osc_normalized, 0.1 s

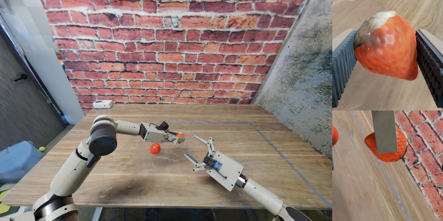R 555 -102 156, 76 65 -9, 48 -46 74, 75. L 609 -61 146, 30 -80 -52, -86 -46 22, 40. Base. Camera 254 -1 538, 82 0 -57, -1 -100 0

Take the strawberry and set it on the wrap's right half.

[0.017, 0.012, -0.011, 0.000, 0.000, 0.000, -1.00, 0.000, 0.000, 0.000, 0.000, 0.000, 0.000, 0.30, 0.000, 0.000, 0.000]
